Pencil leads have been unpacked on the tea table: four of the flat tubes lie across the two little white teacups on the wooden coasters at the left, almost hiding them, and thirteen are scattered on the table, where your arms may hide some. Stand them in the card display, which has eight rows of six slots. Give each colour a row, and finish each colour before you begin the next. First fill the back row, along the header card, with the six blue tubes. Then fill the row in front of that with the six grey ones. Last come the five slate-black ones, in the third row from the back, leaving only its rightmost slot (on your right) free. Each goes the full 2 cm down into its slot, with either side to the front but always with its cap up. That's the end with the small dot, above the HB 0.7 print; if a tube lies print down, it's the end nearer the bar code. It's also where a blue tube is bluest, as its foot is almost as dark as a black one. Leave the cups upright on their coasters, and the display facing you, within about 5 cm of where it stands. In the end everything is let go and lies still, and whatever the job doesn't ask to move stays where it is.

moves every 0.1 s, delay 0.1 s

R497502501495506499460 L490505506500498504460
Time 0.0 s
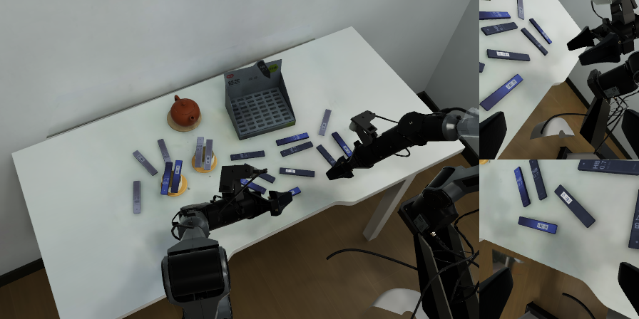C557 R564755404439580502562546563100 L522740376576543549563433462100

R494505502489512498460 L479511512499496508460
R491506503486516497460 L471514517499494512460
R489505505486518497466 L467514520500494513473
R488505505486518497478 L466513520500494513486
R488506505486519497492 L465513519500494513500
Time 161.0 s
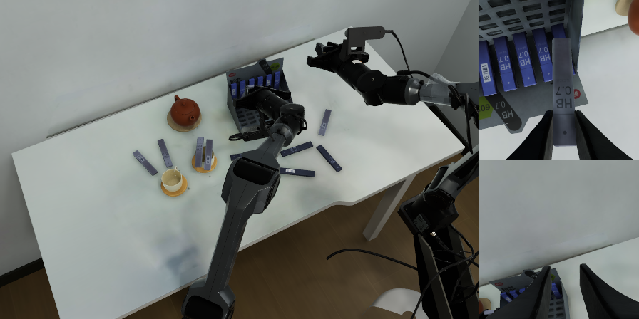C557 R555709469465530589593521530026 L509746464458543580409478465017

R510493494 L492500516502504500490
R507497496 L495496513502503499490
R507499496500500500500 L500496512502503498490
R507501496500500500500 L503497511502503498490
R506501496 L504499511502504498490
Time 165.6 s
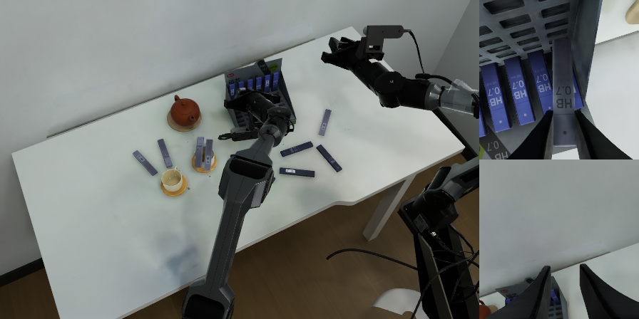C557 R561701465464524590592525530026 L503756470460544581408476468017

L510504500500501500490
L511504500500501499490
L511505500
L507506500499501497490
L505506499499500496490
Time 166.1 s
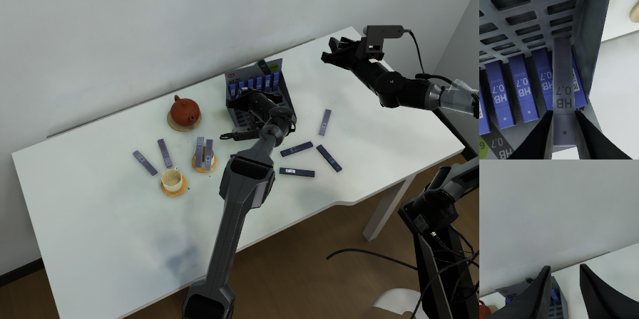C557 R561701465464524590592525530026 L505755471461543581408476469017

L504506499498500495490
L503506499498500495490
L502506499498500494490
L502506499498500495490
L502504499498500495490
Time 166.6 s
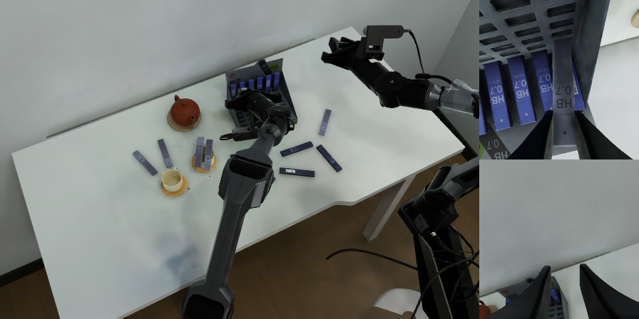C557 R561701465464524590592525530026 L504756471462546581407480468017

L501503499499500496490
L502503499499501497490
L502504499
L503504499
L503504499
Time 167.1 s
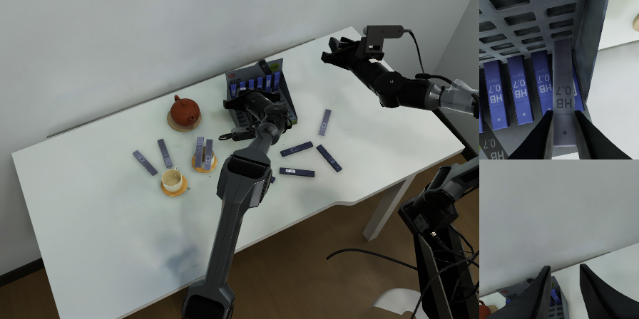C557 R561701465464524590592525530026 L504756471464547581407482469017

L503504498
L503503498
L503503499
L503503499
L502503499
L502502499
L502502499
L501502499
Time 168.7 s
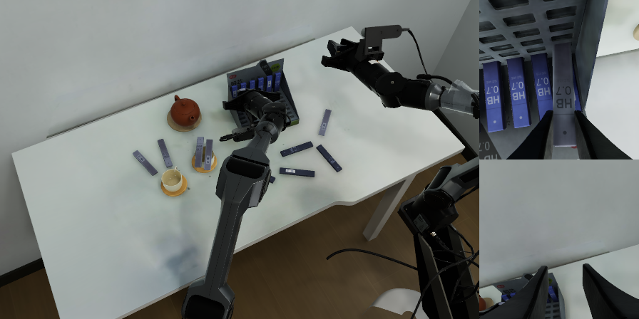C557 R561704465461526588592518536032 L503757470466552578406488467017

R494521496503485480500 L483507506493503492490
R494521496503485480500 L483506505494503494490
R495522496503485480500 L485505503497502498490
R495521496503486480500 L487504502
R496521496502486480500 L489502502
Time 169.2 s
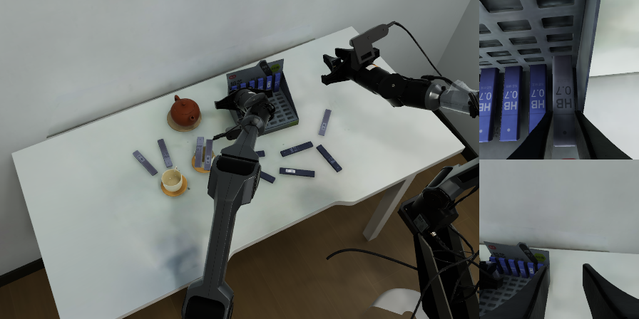C557 R559713464451535580584492554032 L500760472476562575404498471017

R497521496502486480500 L489501502
R497521496502486481500 L492501502500499502514
R497520495503486481500 L494501502500498502509
R498519496503486481500 L494501502500497502505
R499518496502486481500 L493500502499497502500
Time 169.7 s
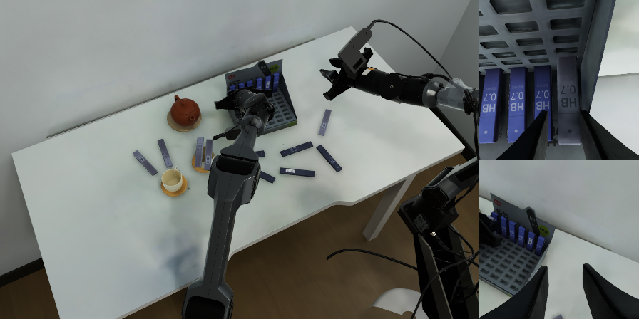C557 R558723462447547571565469569032 L500760472476562575404498471026

R499518497502486481500 L495497499500498502500
R498515497503486481500 L496494496
R498514498503486482500 L498493492
R499513499503486482500 L498491491
R499513499503486482500 L498489490
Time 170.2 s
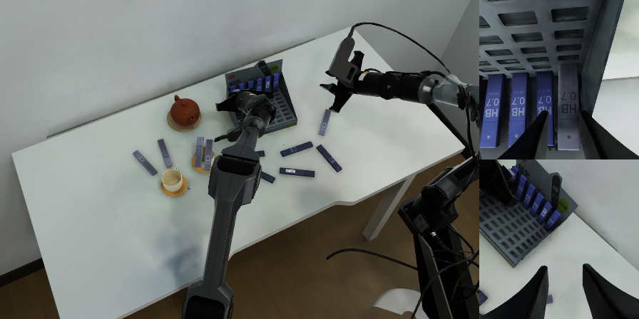C557 R558732459449561560538453580032 L501761471476563574405498470026

R499513499503486481500 L498488490
R500514499503486481500 L498486487501498502500
R500514499503487482500 L498484485501497502500
R499514499503487483500 L492481484500496503500
R498513499503487483500 L485478483500495503500
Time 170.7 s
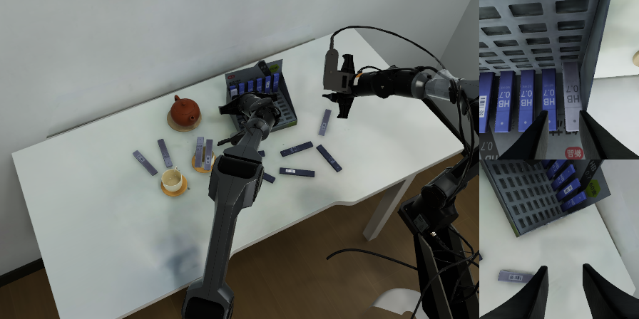C557 R560740458457573552506444583032 L503758465475563574405499470026

R498513498502486483500 L478477483500494504500
R498513498502486482500 L475477484500493503500
R498513498502486482500 L473478485500493504500
R498513498503486482500 L471479485500494504500
R498513498503486482500 L469479484500493503500
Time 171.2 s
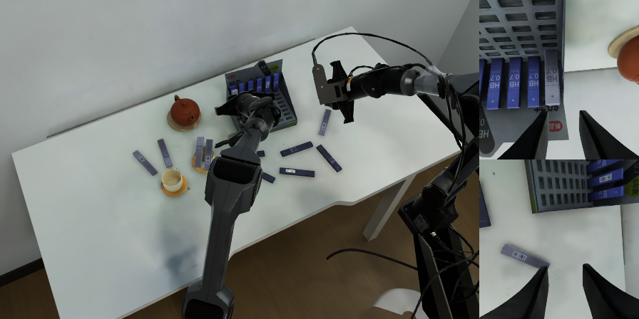C557 R561748457468583546474446580032 L500750459471563572406497465026

R498514498503486482500 L469479484500493503500
R499514498503486482500 L469479484500493503500
R499514498503487483500 L469479483500493504500
R499513498503487482500 L469480483500493504500
R498513498503487482500 L470481483500493503500
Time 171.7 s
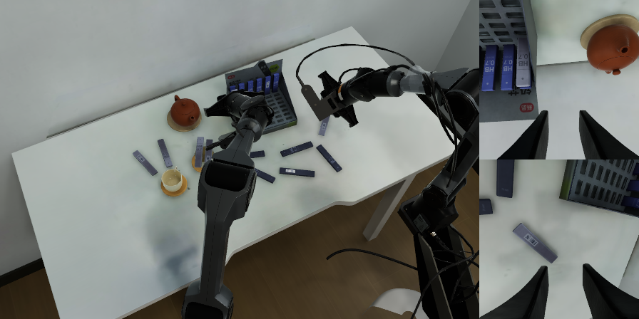C557 R562755456483588543444455569032 L492743452466563570409496460026

R499513499502487482500 L470481483501493503500
R499514499502487482500 L470480482501493503500
R499514499503487482500 L470480481500493504500
R499514498503486482500 L470480482500494504500
R499514498503486482500 L470481481500494504500
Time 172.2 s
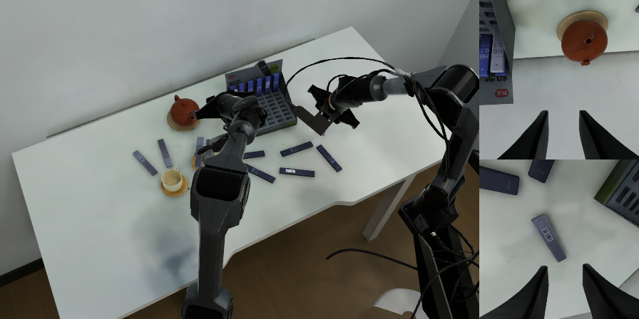C557 R564763455499590544421472555032 L484736446461562569411495454026

R498514499503486482500 L470481481500494504500
R499514499504486481500 L471482480500494504500
R498514500504486481500 L471482480500494504500
R498514500503489485500 L472483481500494504500
R497513501502493490500 L474485483500494504500
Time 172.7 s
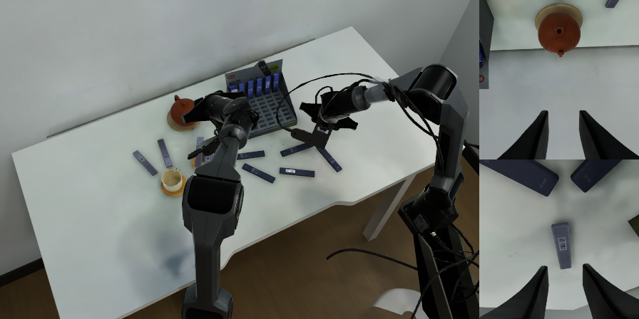C557 R564770454513587548407493537032 L477729439457560567414495449026

R497511501502495493500 L477487486500495504500
R496506501502497497500 L482491490499496504500
R496503501 L483492491499497504500
R496503500 L483492491499497504500
R496504499 L483492491499497504500
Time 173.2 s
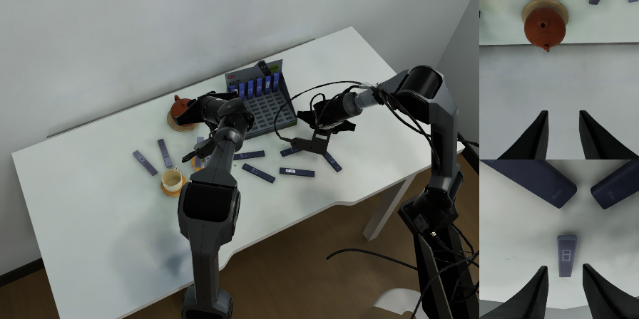C557 R565774454517585550405501531032 L473726435454559566416495446026

R496505498 L483492491499496504500
R496506498 L483492491499496504500
R496506498 L483492490499496504500
R496505498 L485494492499497503500
R496503497 L487495494499497503500
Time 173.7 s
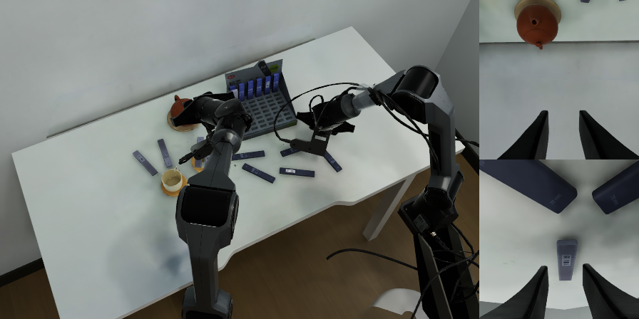C557 R565776455518584551405501531032 L471724433452559565417494445026

R497502497 L488496496499498503500
R497501497 L489497496499498503500
R497501497 L489497496499498503500
R497501497 L490497497499498503500
R497501497 L492497497499498503500
R498501498 L494498498
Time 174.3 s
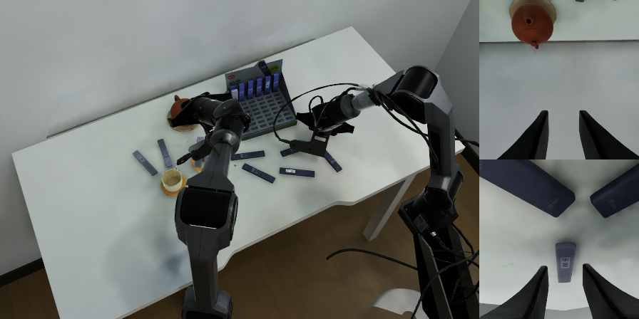C557 R564777454517584551405501531032 L469723432451559564418493444026

L497498500
L498498501
hold
hold
R500503499
R500506498
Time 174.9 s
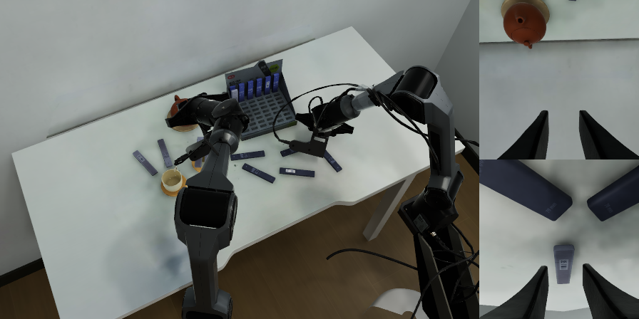C557 R564777454516585551405500531032 L467723431449558563419491443026

R500508498499501500500
R500509498
R500508499
R499508500
R499505501
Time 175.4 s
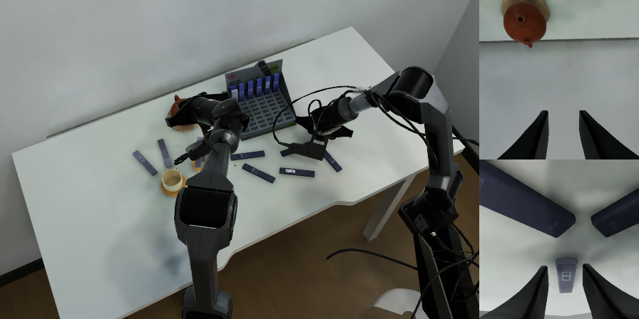C557 R564780453517585550405500532032 L467723432449558563419491443026

R500502501
hold
hold
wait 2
R500502500500500500478
R500502500500500500478
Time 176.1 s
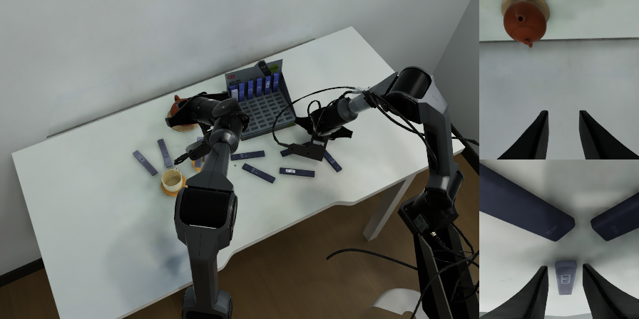C557 R564780453517585550405500532027 L467723432449558563419491443026

R500501500500500500488
R500501500499500500493
R501501500499500500493
R500501499500500500493
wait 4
R501491500
R501482500
R499474500499503504490
R497466501499506509490
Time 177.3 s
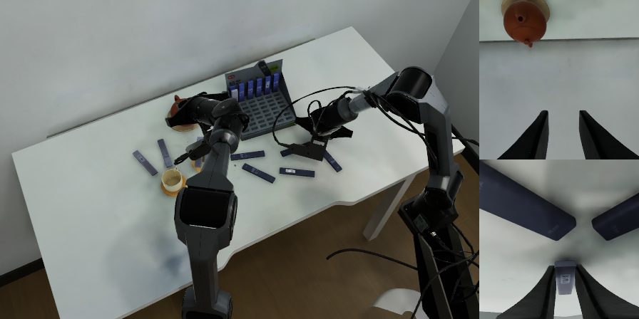C557 R564780453517586549405500532017 L467723432449558563419491443026

R494464503499510515490
R492465504499512518490
R487467504499513521490
R483468503499513523490
R481469503499513524490
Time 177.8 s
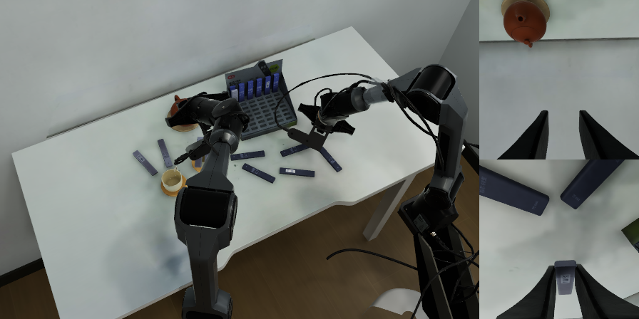C557 R562770451507590544412485545017 L467723432449558563419491443026

R480469503499513524490
R480470503498514524490
R479471503498514524490
R479472504498514524490
R478472504498514524490
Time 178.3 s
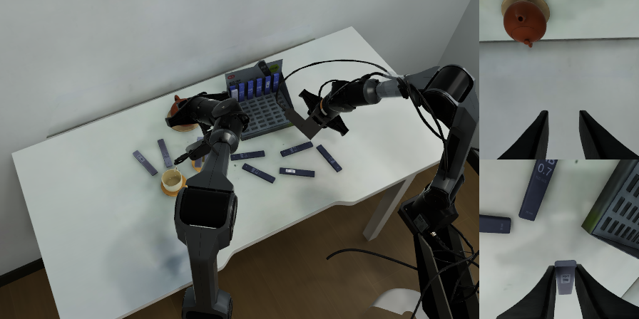C557 R555763450488591539429464561017 L467723432449558563419491443026

R477473504498514524490
R477474504497514524490
R477475504497514524490
R478475504497513524490
R478476504497513524490
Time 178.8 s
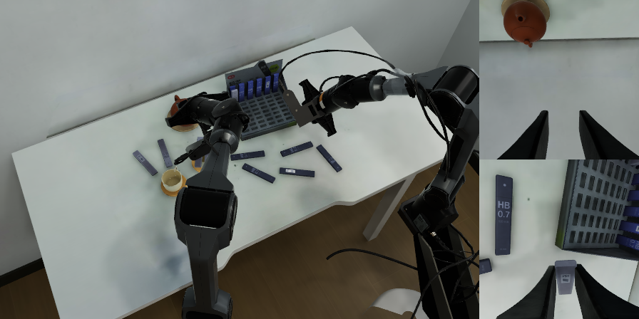C557 R546758451470587538454452575017 L467723432449558563419491443026

R478476504497514524490
R478476504497514525490
R478476504497514525490
R478475505497514525490
R479475506497515524490
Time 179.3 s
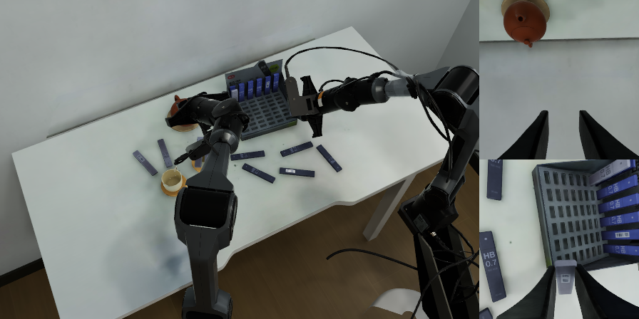C557 R538755450453579539484448584017 L467723432449558563419491443026

R479475506497515524490
R479477505497515524490
R479479505497515523490
R479482506497515522490
R481485508498515521490
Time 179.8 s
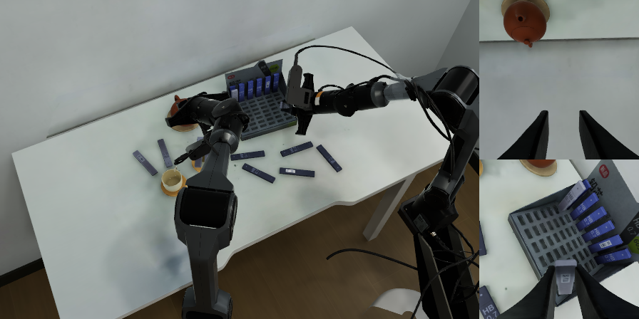C557 R531749452441566546518454587017 L467723432449558563419491443026

R482486509498516521490
R483487510498516521490
R483486510498517521490
R484486510498517521490
R485485510499517521490
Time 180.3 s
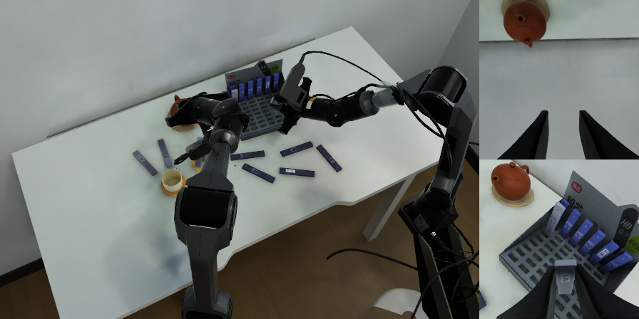C557 R524749454437553557546466582017 L467723432449558563419491443026

R486484512499518522490
R485481512499518522490
R486480512500518522490
R487480512500518522490
R488481511500518522490
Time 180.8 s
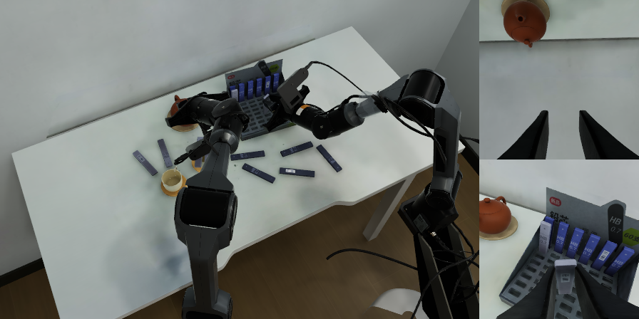C557 R520748457442540571571484568017 L467723432449558563419491443026

R488481511500518522490
R489481510500518522490
R491482509500518522490
R493483508500517522490
R494484508500517522490
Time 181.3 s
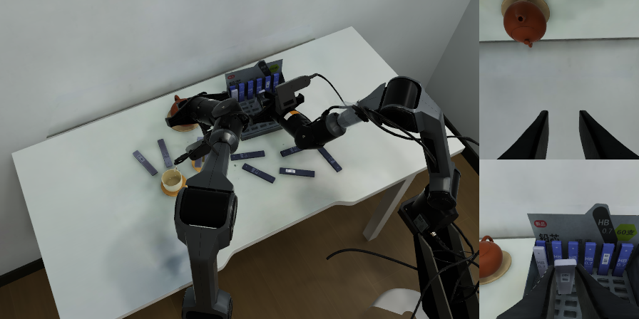C557 R516747460452528583588506548017 L467723432449558563419491443026

R491489511501514517490
R488494513501510513490
R486499515501505508490
R486500514502502506490
R489497512502501504490
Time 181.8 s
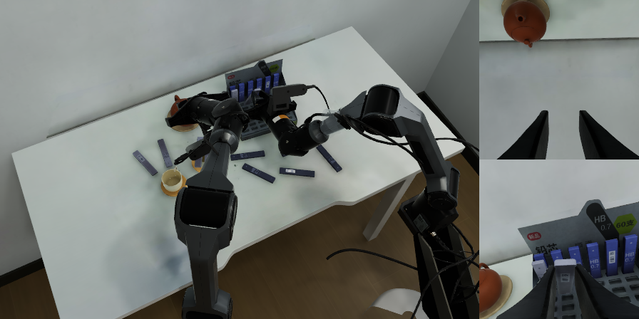C557 R512749464461522590592521534017 L467723432449558563419491443026

R492496511502501503490
R494494511502501503490
R494494510502500503490
R494493508502500503490
R494493507503500503490
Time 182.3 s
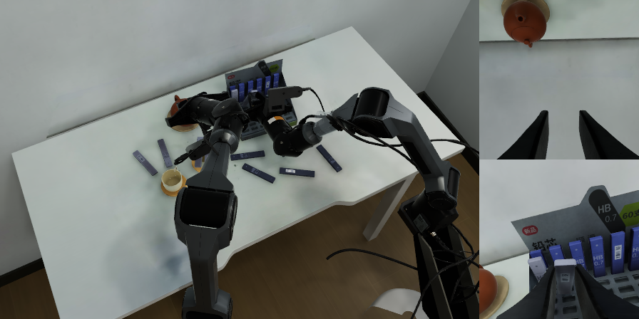C557 R511754466462522590592522533017 L467723432449558563419491443026

R494493507503499503490
R495493507503499503490
R495491507503500503490
R496491506
R497491505
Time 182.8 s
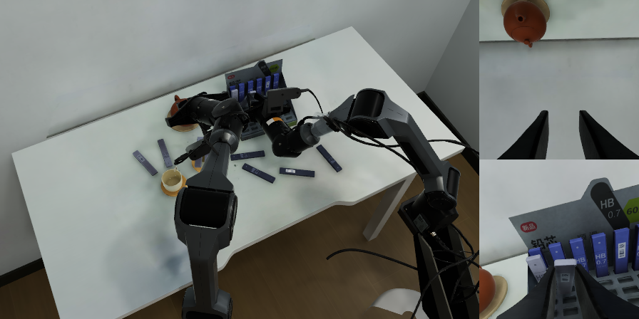C557 R510756467462521590592522534017 L467723432449558563419491443026

R497491504
R497491504
R497491504
R497491504
R497491503
R498492502
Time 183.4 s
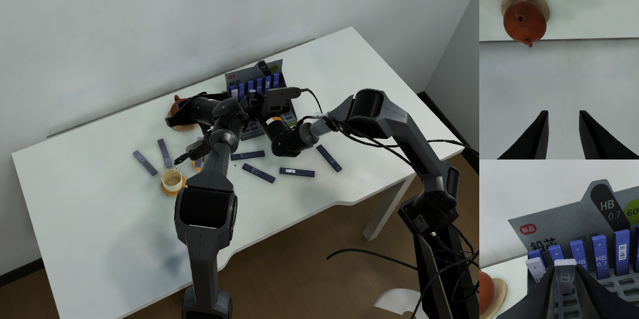C557 R510755468462520590592523533017 L467723432449558563419491443026

R498494501
R499496501
R499496500
R499497500
R499497500
R500497500
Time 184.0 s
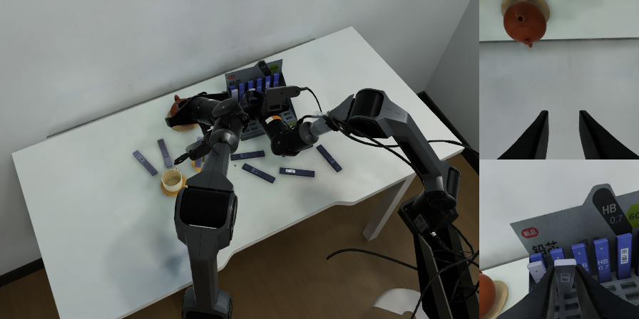C557 R509754469462519590591523534017 L467723432449558563419491443026

R500498500
hold
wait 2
R500506501499500499490
R499511503
R499513503
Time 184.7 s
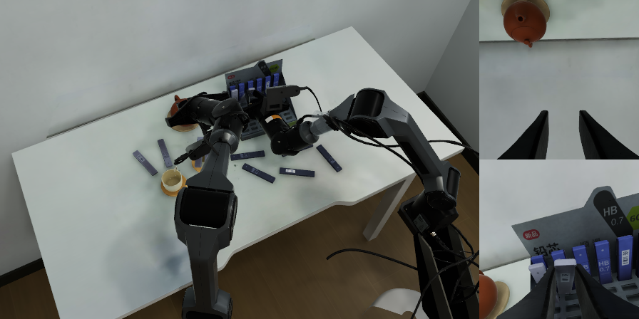C557 R509754469462519590591523534017 L467723432449558563419491443026

R499515501499500498490
R500515499
R501512497499500498490
R501509496
R501508495499500498490
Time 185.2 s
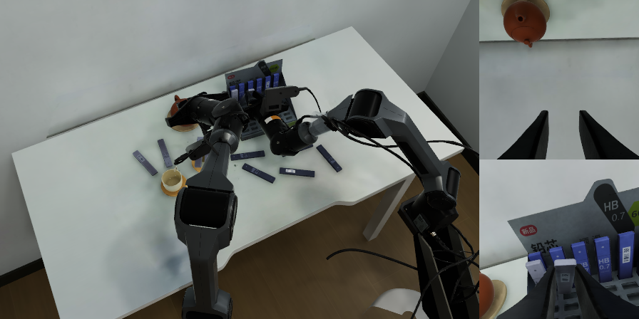C557 R509756469462520590591522534017 L467723432449558563419491443026

R502508495
R503508494499499497490
R504508492498499497490
R505507491498499497490
R505507493499500497490
R506506496
R507506499
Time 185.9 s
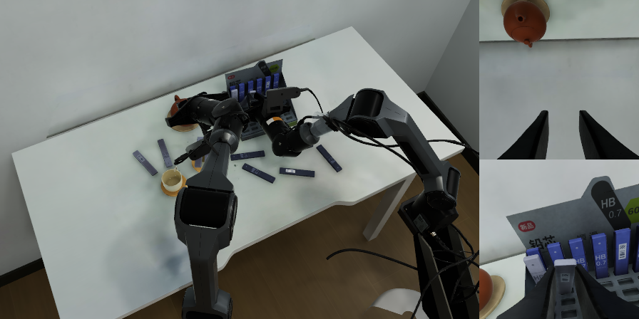C557 R510756468462521590592521534017 L467723432449558563419491443026

R508506501499501498490
R508509501498501497490
R508511500497501495490
R506511500496501494490
R504511500495500493490
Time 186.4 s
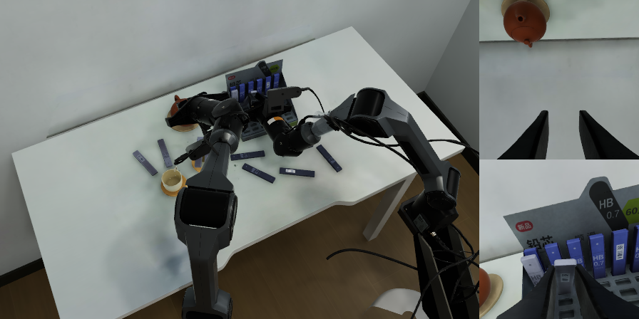C557 R511757468462522590592519534017 L467723432449558563419491443026

R502510500494500493490
R501509501494500493490
R500509501494500493490
R500509501494499494490
R500506502494500495490
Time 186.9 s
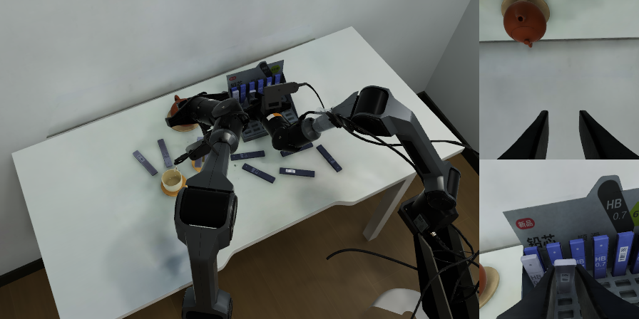C557 R510757469463529588593514535017 L467723432449558563419491443026

R500503503495500497490
R501504502496501498490
R502504501
R502504500
R502504500
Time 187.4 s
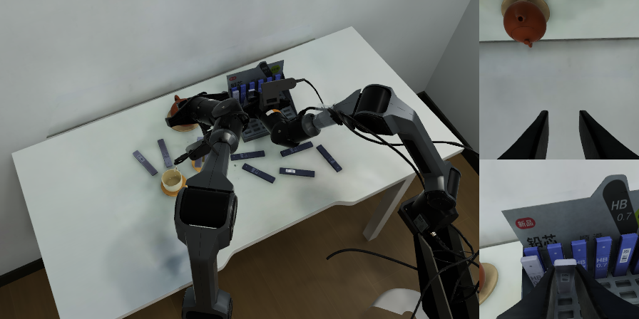C557 R509757469463534587593512535017 L467723432449558563419491443026

R502504500
R502504500
R502504500
R502504500
R502504500
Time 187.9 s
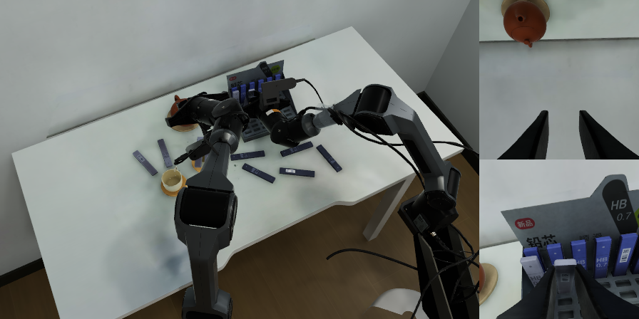C557 R509757469463534587593513534017 L467723432449558563419491443026

R502503500
R501503500
R501503500
R501503500
R501503500
R501503500
R501502500
R501502500
R501502500
R501502500
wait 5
R496505502497499495490 L499505496502494494500
R491508505493499491490 L498510493503488489500
R485509507491501489490 L498514490504482485500
R481509507489502489490 L498517489504480483500
R481509504491503491490 L498517488504479483500
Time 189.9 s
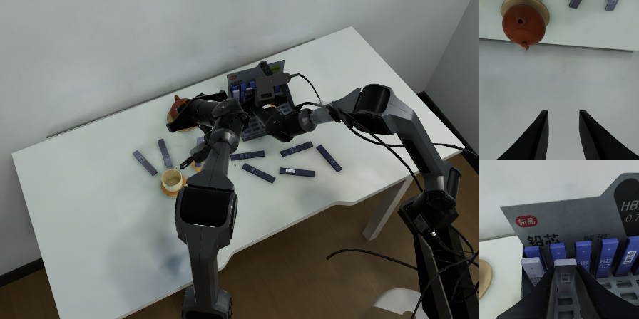C557 R507758472468543585594506532017 L467725430447561559425500434026

R481507502493504494490 L499517488505479483500
R484502500497502497490 L500517488505479483500
R488502499 L500516488505479483500
R491502497 L500516489504478482500
R493503496 L500516489504478482500
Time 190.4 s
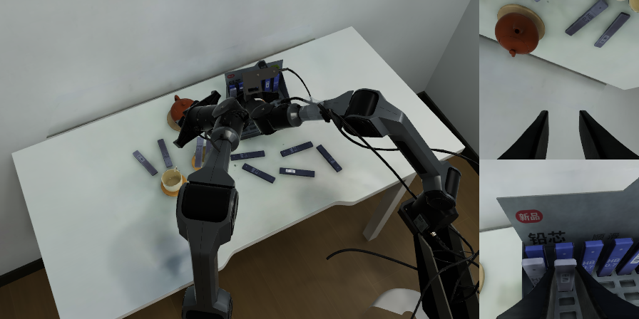C557 R504760474476551582596500528017 L466731426446569549448518417026

R494502496500499502514 L501517488504478483500
R495502497500498502509 L501517488505478483500
R495501497500497502505 L501517488505478483500
R495496498501496502500 L502516489505478483500
R495490496503497502500 L502516489504478484500
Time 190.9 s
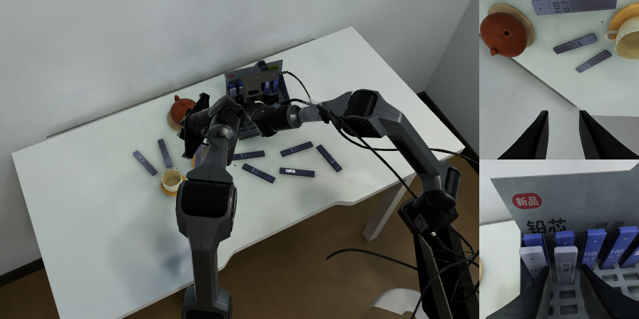C557 R504764473475553581596501529026 L465737421449577538479531407026

R497485494503498502500 L503516489504478484500
R497481491503499503500 L503516489504478484500
R498477490503499503500 L504516489504478483500
R498475487504499503500 L504516490504477483500
R498474485504499503500 L504516490504477483500
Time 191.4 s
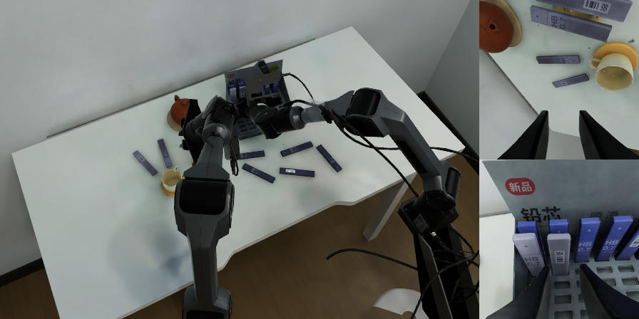C557 R506764471475555580595500530026 L466743417456585529512537408026

R503471490504501504500 L504515490504477484500
R508467496504502505500 L505515490504477484500
R510460504505503506500 L505516490504477484500
R509456509505503507500 L506517490503478484500
R506452509506502508500 L506517490503478484500
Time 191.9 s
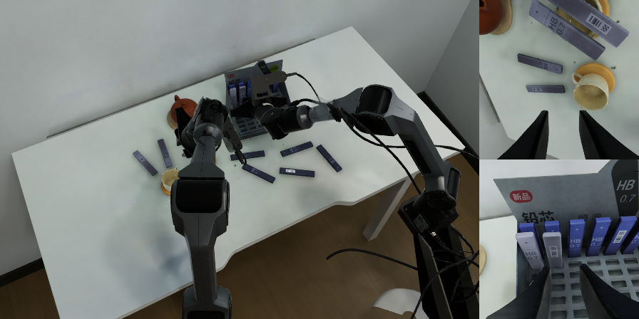C557 R509758468474554580596502529026 L465748414465591522546537419026

R506451508506502508500 L507517490503478484500
R505452503506501508500 L508517492503477483500
R503452499506500508500 L509516494504477483500
R503452496506500508500 L510515495504477484500
R502451494506500508500 L510514495504478484500
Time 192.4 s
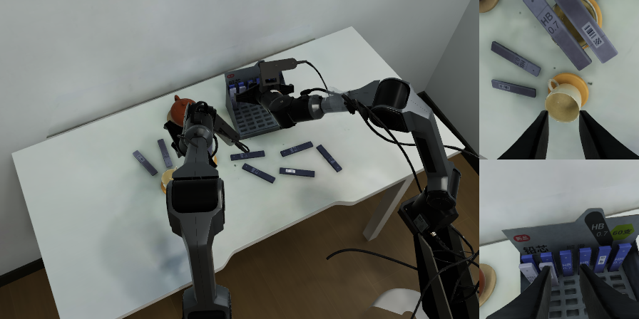C557 R512745470472549583596509527026 L467753410478596516574527438026

R502451494506500508500 L511514497504477484500
R503451493506500508500 L513513498504477484500
R503452492506499508500 L517511500504476485500
R504452491506499507500 L520510502504476485500
R504452491506499508500 L524508504503476486500
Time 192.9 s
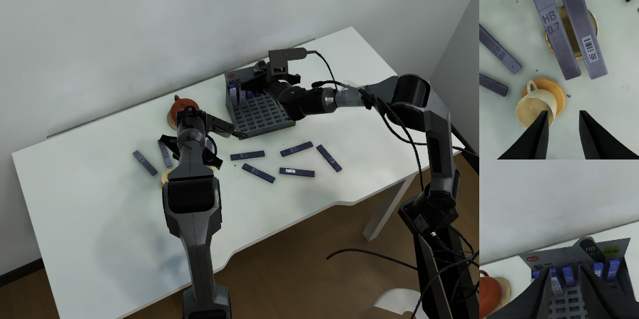C557 R515731468468544584595515528026 L470757409491598516592514465026

R504452491506499508500 L527507506503476486500
R503463493505500506500 L522505505502483490500
R503465494505500506500 L520506505502487493500
R503467494505500505500 L517508505502490494500
R503466493504499505500 L516509505502491495500
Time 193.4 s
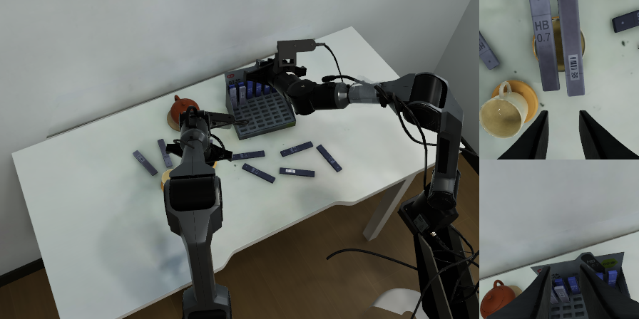C557 R517721466465539585593520529026 L477759410498599516599504489026

R502471494504499504500 L513507503502493496500
R502474495504500504500 L510508501501496497500
R501476495504500504500 L508508501501498498500
R501476494504500504500 L507508501
R502476495504500504500 L507508501
